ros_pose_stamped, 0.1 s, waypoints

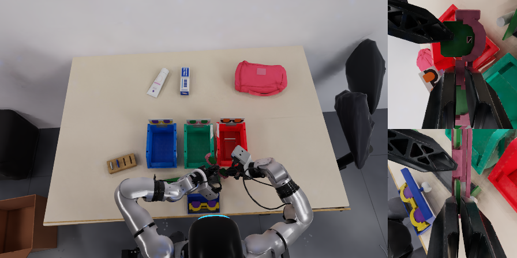R 274 -83 106, 8 74 -67, 77 -47 -43, 3. L 287 -43 112, 49 -68 -54, -9 58 -81, 9. Camera 33 38 1035, 41 0 -91, 0 -100 0
right_pose: {position: {x: 0.2743, y: -0.0830, z: 0.1064}, orientation: {x: -0.832, y: -0.374, z: -0.209, w: 0.352}}
right_gripper: {position: 0.0035}
left_pose: {position: {x: 0.2871, y: -0.0431, z: 0.1115}, orientation: {x: -0.158, y: 0.864, z: -0.430, w: 0.207}}
left_gripper: {position: 0.0086}

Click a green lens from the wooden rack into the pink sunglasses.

right_pose: {position: {x: 0.2747, y: -0.0807, z: 0.1027}, orientation: {x: -0.835, y: -0.373, z: -0.208, w: 0.348}}
right_gripper: {position: 0.0000}
left_pose: {position: {x: 0.2861, y: -0.0440, z: 0.1110}, orientation: {x: -0.159, y: 0.863, z: -0.432, w: 0.208}}
left_gripper: {position: 0.0000}
